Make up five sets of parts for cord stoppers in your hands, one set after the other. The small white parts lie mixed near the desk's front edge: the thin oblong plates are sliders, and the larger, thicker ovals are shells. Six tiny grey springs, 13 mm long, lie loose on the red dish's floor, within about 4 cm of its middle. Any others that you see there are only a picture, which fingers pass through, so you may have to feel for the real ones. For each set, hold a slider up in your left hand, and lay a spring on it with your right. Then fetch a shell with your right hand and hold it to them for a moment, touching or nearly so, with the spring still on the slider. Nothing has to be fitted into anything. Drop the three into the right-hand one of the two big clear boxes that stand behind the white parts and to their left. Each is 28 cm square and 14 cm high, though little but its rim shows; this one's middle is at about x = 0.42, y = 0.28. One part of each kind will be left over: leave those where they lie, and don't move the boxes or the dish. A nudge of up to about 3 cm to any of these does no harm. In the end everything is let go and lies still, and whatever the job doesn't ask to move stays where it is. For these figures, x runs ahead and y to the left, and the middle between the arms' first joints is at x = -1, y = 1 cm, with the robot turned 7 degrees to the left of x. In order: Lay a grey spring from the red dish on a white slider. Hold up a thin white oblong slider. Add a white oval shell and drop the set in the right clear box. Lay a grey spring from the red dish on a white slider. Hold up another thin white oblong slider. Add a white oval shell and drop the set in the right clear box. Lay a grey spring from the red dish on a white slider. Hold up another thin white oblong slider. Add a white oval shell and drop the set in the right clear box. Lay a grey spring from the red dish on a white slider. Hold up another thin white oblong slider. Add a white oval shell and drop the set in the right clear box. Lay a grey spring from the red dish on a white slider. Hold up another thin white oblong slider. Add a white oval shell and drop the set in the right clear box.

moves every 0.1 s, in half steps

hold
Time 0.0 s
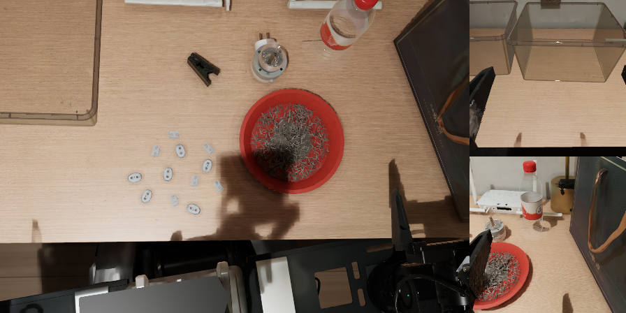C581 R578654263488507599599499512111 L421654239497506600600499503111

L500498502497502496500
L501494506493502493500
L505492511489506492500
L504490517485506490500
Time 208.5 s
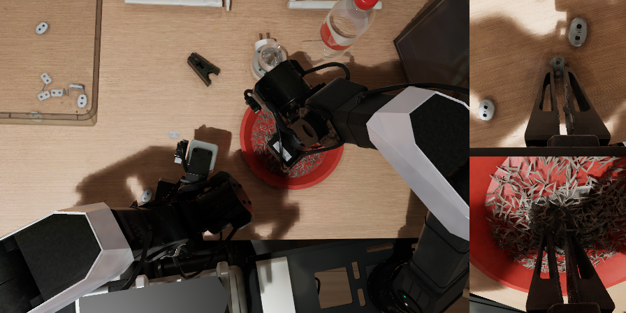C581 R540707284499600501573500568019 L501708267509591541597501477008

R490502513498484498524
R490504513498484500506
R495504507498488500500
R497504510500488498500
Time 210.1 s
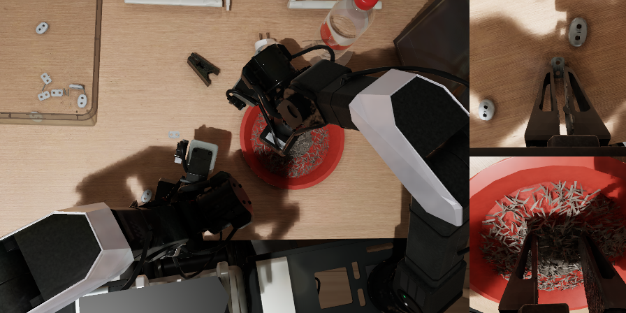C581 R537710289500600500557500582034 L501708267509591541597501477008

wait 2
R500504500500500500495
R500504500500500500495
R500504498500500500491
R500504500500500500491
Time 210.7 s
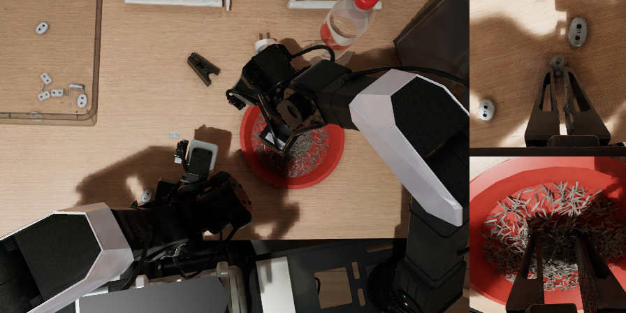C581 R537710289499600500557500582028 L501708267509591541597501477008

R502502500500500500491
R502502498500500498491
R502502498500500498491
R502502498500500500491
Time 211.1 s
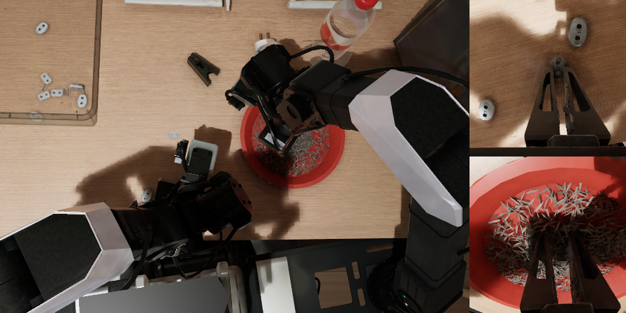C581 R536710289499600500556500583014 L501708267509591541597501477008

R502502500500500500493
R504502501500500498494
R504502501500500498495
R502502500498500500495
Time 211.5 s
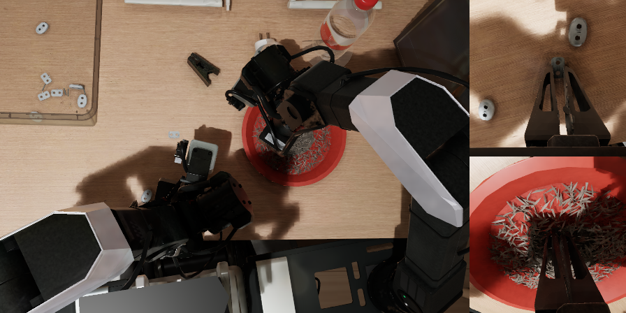C581 R536709289499600500556500583001 L501708267509591541597501477008

R502494500
R502486500
R500488500
R496490503
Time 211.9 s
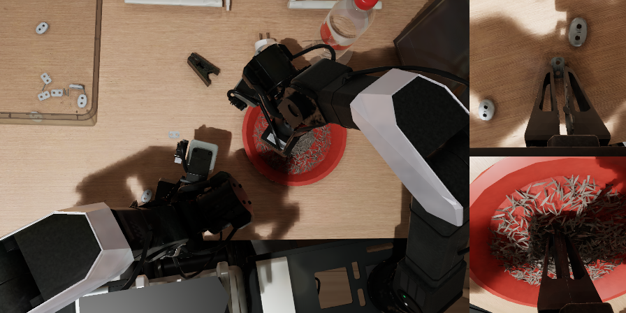C581 R537709289501600499557501583000 L501708267509591541597501477008

R496492503
R496492503
R496492503
R496492501
R496494501
R496496501
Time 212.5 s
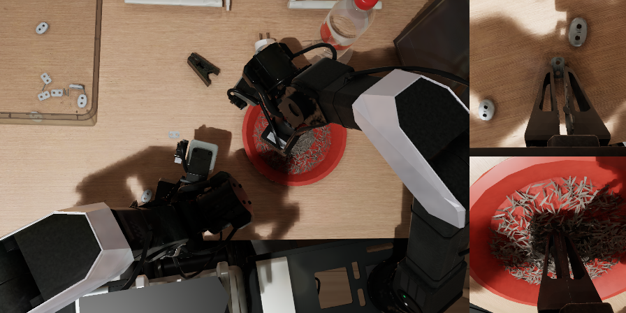C581 R537708289500600499556501583000 L501708267509591541597501477008

hold
hold
hold
R503500494500500500531
R508500489500498500531
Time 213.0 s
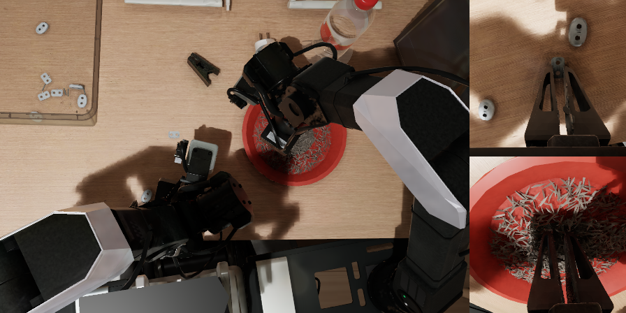C581 R537708289500600500556500583009 L501708267509591541597501477008

R510500485500498500521
R510500485
R510500485500496500500
R510502485
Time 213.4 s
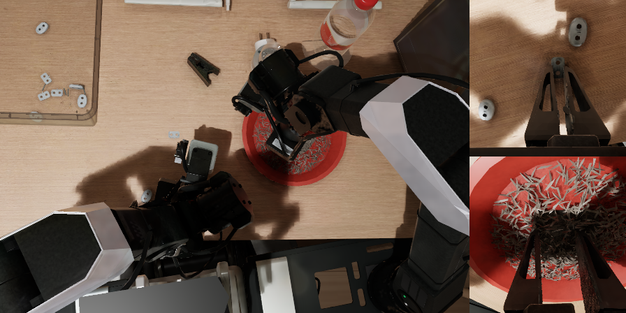C581 R539708287500600500555500584030 L501708267509591541597501477008

R510502485
R510502485498498500500
R510500485
R510500485500496500500
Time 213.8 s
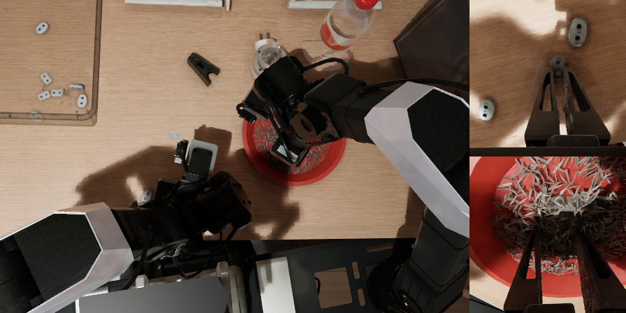C581 R541708284500600499554501584030 L501708267509591541597501477008

R508500485
R508502485498498500500
R510502485498498500500
R510502485
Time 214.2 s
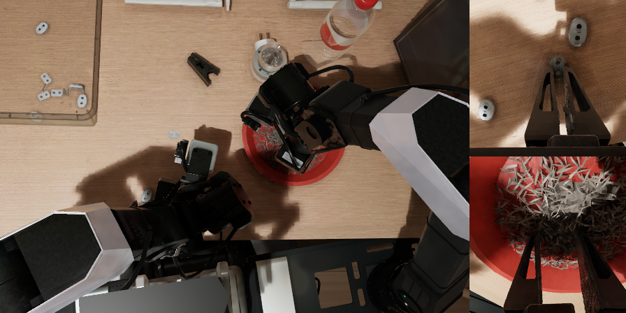C581 R542708282500600499552501585030 L501708267509591541597501477008

R510500485500496500500
R508500485
R508502485
R508502485498496500500
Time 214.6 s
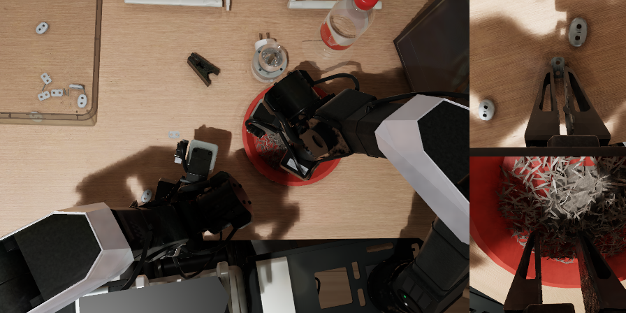C581 R544708279500600499550501586030 L501708267509591541597501477008

R510502485
R510500485
R506506489
R503510494
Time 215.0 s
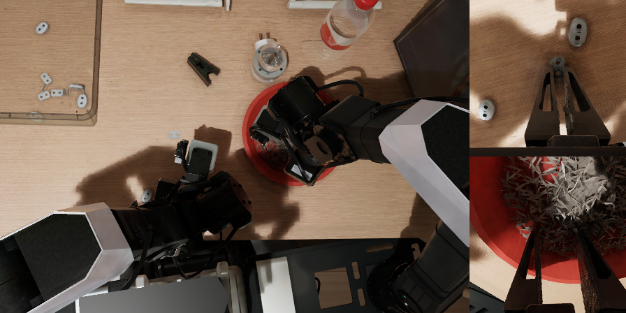C581 R546708278500600499549501587030 L501708267509591541597501477008

R500514498
R501516496
R501518496
R503518496
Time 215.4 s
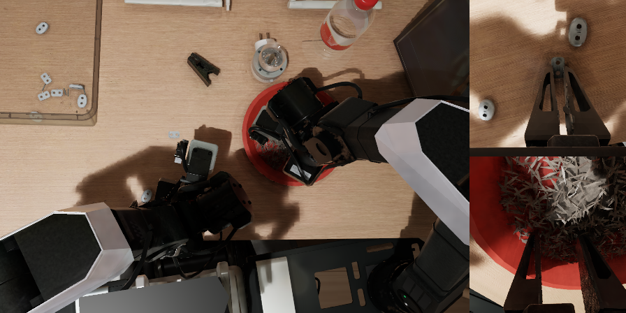C581 R545710278500600500549501587030 L501708267509591541597501477008

R500500500500500500500
R500500500
R500500500
hold
R500502498500500500495
R500502498500500500495
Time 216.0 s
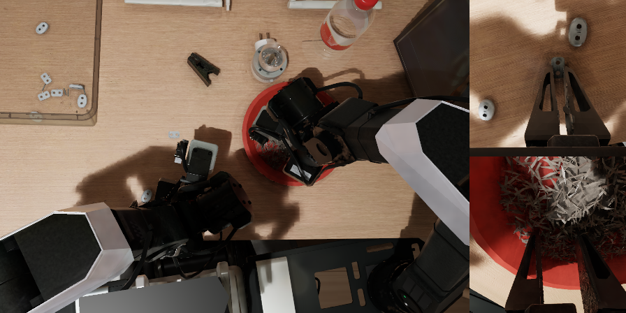C581 R545709278500600500549500587027 L501708267509591541597501477008

R500502498500500500491
R500502500500500500491
R500502500500500500491
R502502498500500500491
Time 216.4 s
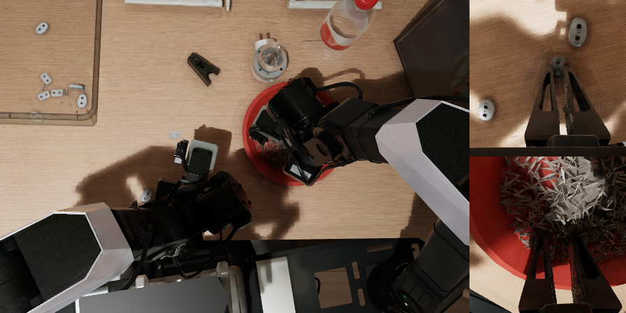C581 R545709278499600500549501587015 L501708267509591541597501477008

R502502498500500500492
R500502498500500500494
R500502500498500500495
R502502500498500498495
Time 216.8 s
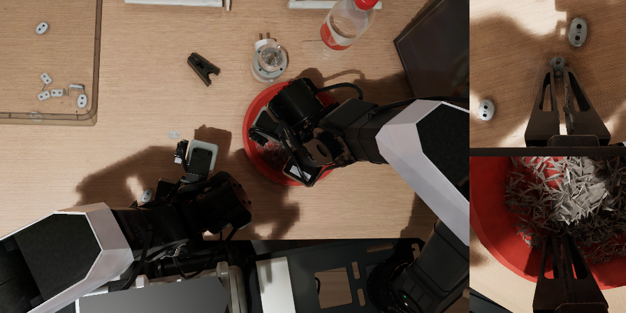C581 R545709277498600499549502587002 L501708267509591541597501477008

hold
hold
R502492502
R502484502
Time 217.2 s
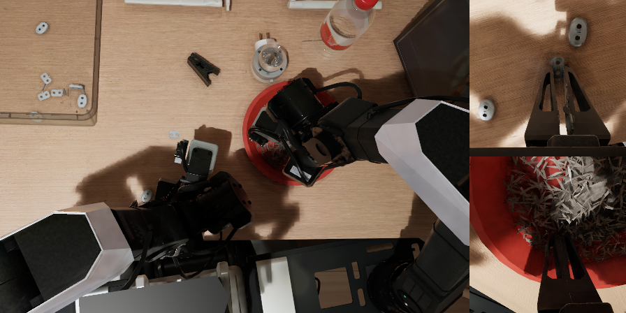C581 R545709277500600498549502587000 L501708267509591541597501477008

R498486502
R496490503
R497494504
R498494502
R498494502
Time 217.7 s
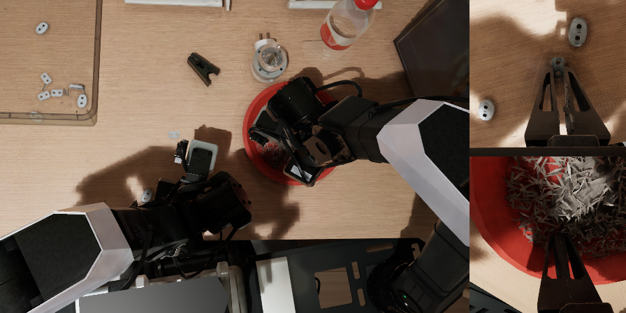C581 R545708277500600498549502587000 L501708267509591541597501477008

R498494502
R498496502
hold
hold
R501500506500496502530
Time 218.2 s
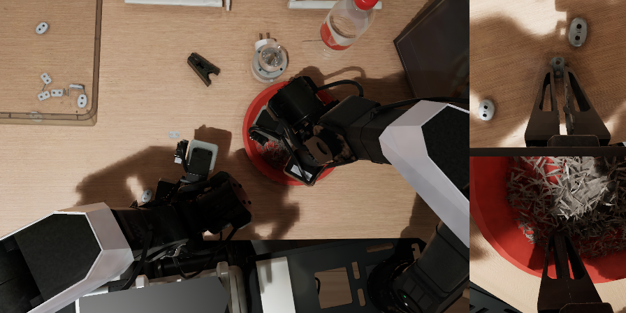C581 R545708277500600499548501588005 L501708267509591541597501477008

R505500511500490502530
R506500515500488500520
R506500515500488500500
R506502515500488500500
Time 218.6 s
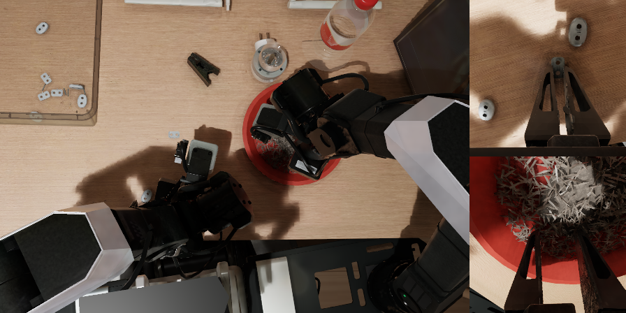C581 R546707280499600500540500592029 L501708267509591541597501477008

R508504513498488500500
R505504507498494500500
R505502509498494500500
R505502511498488500500
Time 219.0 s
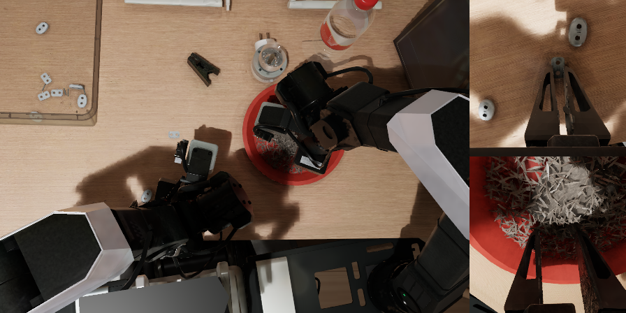C581 R547707282500600500533500594029 L501708267509591541597501477008

R506504513498488500500
R506504513498488500500
R506504513498488500500
R506502513498490502500
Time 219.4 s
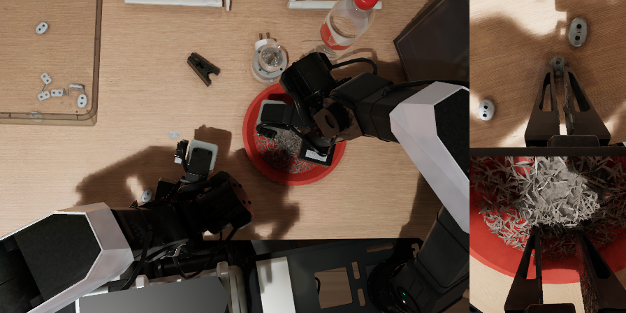C581 R549707285500600499524501597029 L501708267509591541597501477008

R505504509498494502500
R505504509498492500500
R505504511498488500500
R504502513498488500500
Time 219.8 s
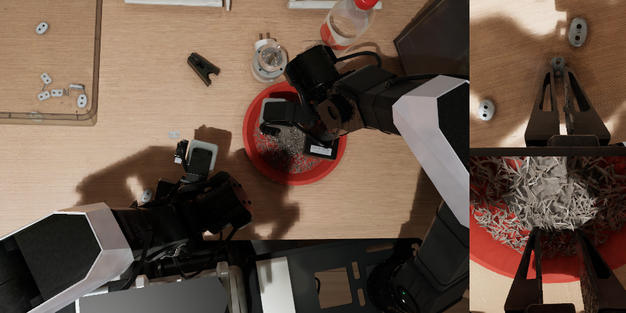C581 R550707287500600499517501599029 L501708267509591541597501477008

R506502513498490500500
R506504513498488500500
R506504513498488500500
R503504508498492500500
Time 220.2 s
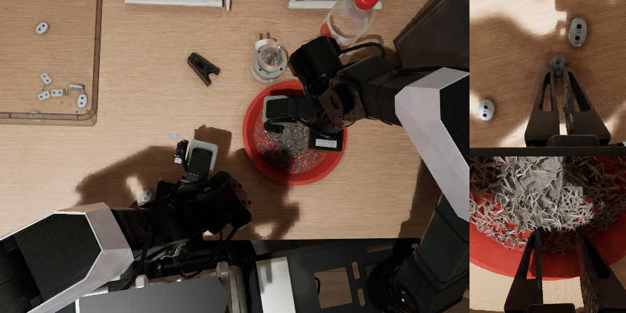C581 R551707290500600498508502600029 L501708267509591541597501477008

R502508502
R500514500
R500516498
R501518496
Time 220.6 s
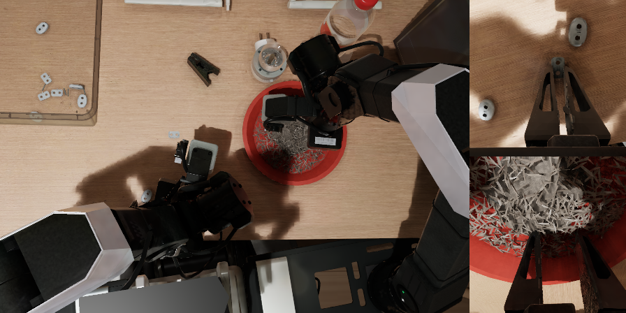C581 R551709291500600498508501600029 L501708267509591541597501477008

R501518494
R501518494
R500500500500500500500
hold
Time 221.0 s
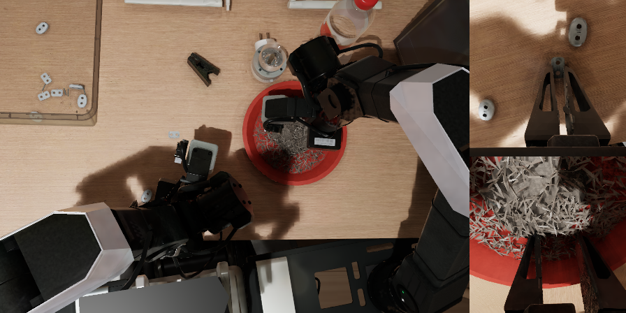C581 R551709291500600499508501600029 L501708267509591541597501477008

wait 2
R500502498500500500495
R500502498500500500495
R500502498500500500491
R500502498500500500491
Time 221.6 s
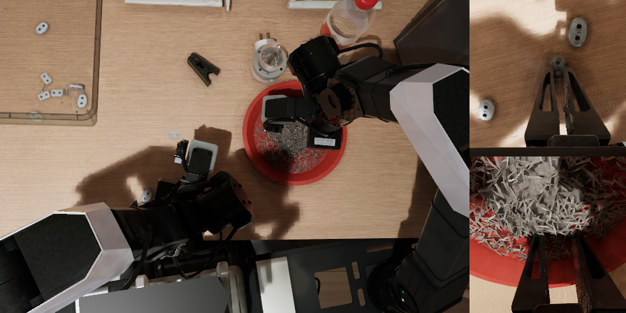C581 R551709291500600499508501600021 L501708267509591541597501477008

R500502498500500500491
R500500498498500500491
R500500498498500500492
R500500500500500500494
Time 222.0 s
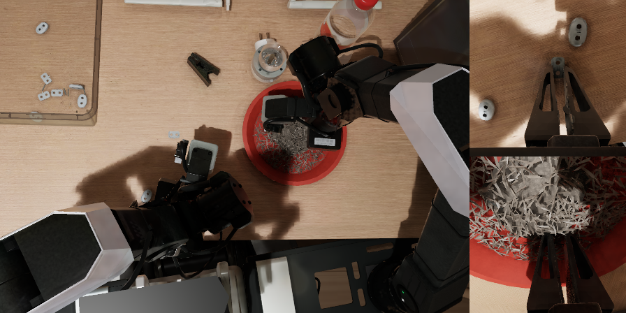C581 R551710291500600499508501600008 L501708267509591541597501477008

R500502500500500500495
R500500500500500500495
hold
hold
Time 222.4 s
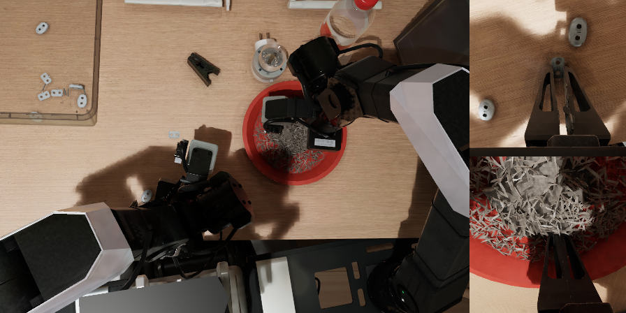C581 R551709290500600498508502600000 L501708267509591541597501477008

R500492502
R500484502
R500486502
R497490504
R500494502
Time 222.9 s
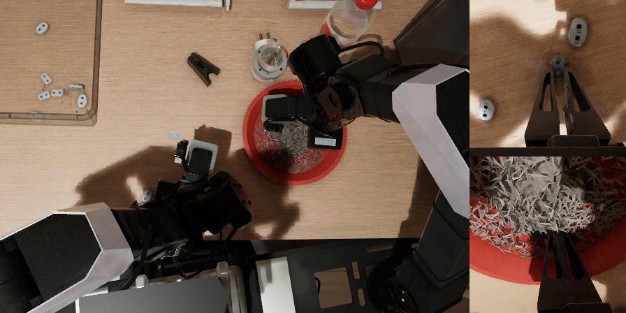C581 R550708290500600498508502600000 L501708267509591541597501477008

R500496500
R500496500
R500496500
R500496500
hold
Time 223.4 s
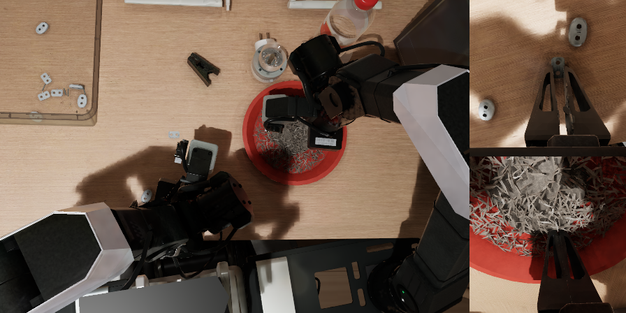C581 R550708290500600498508502600000 L501708267509591541597501477008

hold
hold
R497500496500502500538
R493500489500504500538
R494500485500504500527
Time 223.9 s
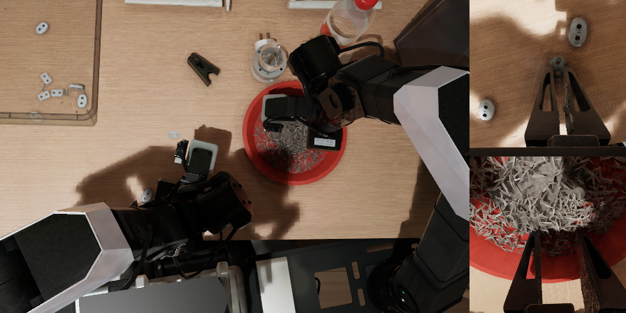C581 R550708290500600498510502600033 L501708267509591541597501477008

R492500483498504500508
R492502485
R492502485498504500500
R492502483
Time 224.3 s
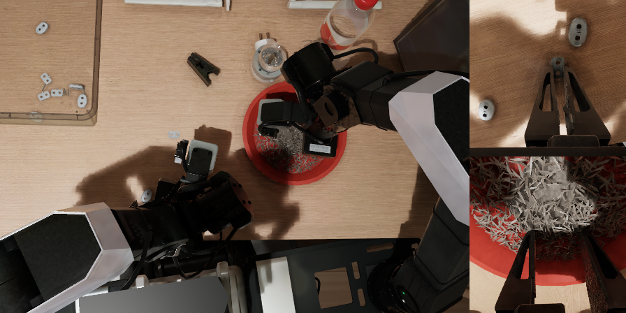C581 R548708287500600497513503599037 L501708267509591541597501477008

R494500487500504500500
R494502487
R494502485500504500500
R494502483
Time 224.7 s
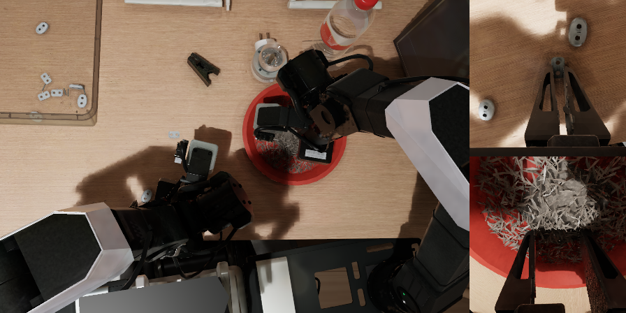C581 R547708285499600497516503599037 L501708267509591541597501477008

R494500483498504500500
R492502485498506500500
R492502485
R492502483498502498500
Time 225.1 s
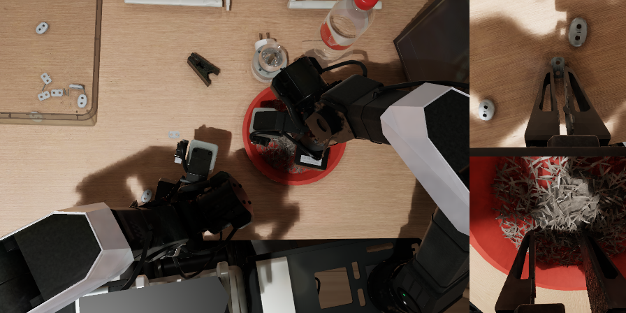C581 R545708282499600497519503598037 L501708267509591541597501477008

R494500485500504500500
R497506492
R501512496
R500516498
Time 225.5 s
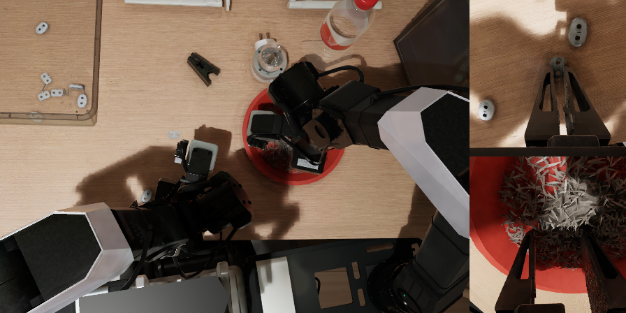C581 R544708282498600498520503598037 L501708267509591541597501477008

R503516496
R503518494
R503518496
R500500500500500500500
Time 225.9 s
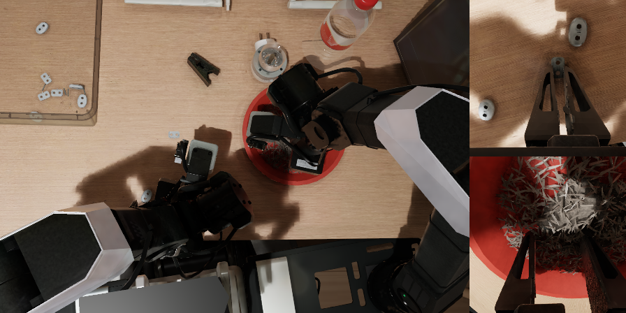C581 R544709282498600498520502598037 L501708267509591541597501477008

hold
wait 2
R500502498500500500495
R500502498500500500495
R502502498500500500491
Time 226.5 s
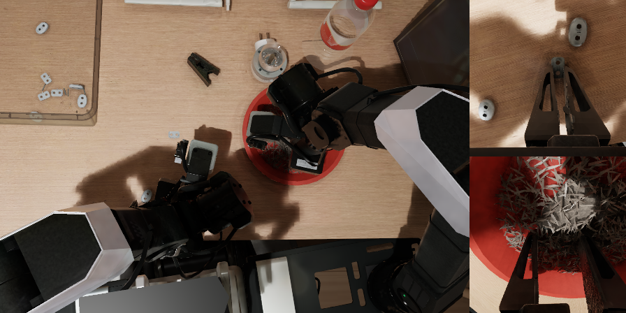C581 R544709282498600498520502598032 L501708267509591541597501477008

R502502498500500500491
R500502498500500500491
R500500498498500500491
R500500498498500500491
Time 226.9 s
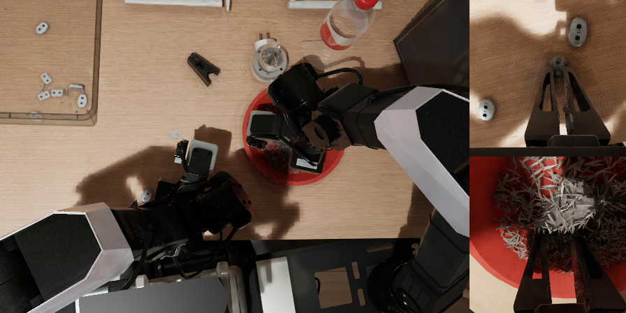C581 R544709282498600499520501598021 L501708267509591541597501477008

R500500498500500500491
R500500500500500500492
R500500500500500500493
R500500500500500500495
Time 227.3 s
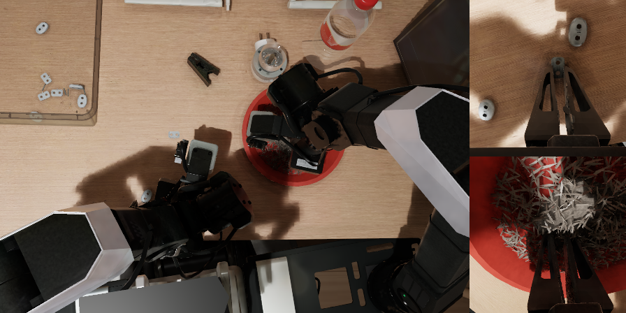C581 R545709282499600499520501598007 L501708267509591541597501477008

R500500500500500500495
R500500500500500500495
hold
R500492502
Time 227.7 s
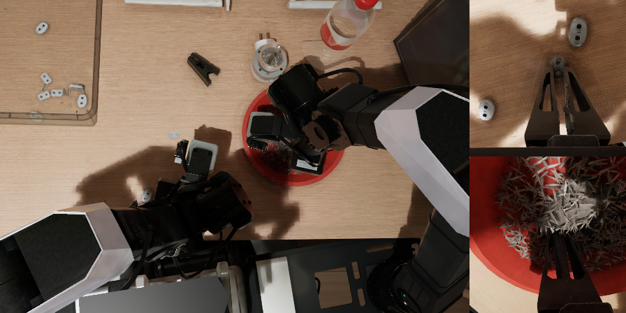C581 R544709281498600498520503598000 L501708267509591541597501477008

R500484502
R500486502
R497490506
R497496504
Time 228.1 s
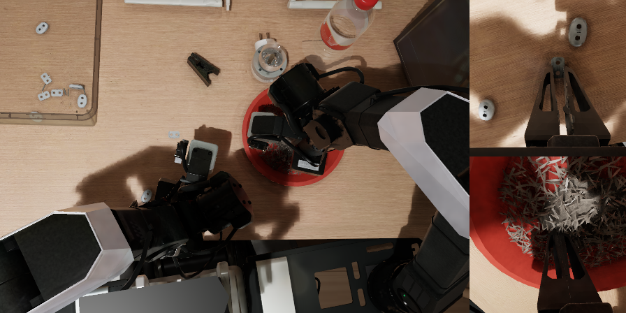C581 R545708281499600497520503598000 L501708267509591541597501477008

R497496504
R497496504
hold
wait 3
R497500506500506500540
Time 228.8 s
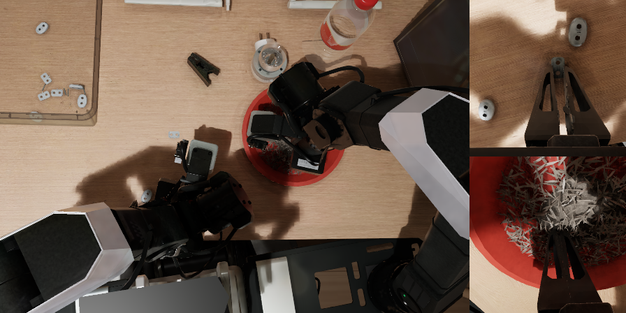C581 R544708281498600498520502598000 L501708267509591541597501477008

R495500509500512500540
R492502513498514500536
R494504513498514498516
R492504513498514500505
